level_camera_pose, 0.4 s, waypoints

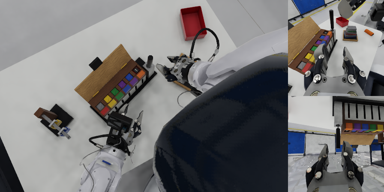R 68 819 264, -53 73 43, -63 1 -78, 40. L -32 852 118, 38 26 88, 92 0 -40, 45. Camera 1023, 0 98 19, 100 0 0
R517705316447573543437501422040 L492713280538526588592500460045

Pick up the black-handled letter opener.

R512703317445572541441501419040 L492713280538527588592500460044
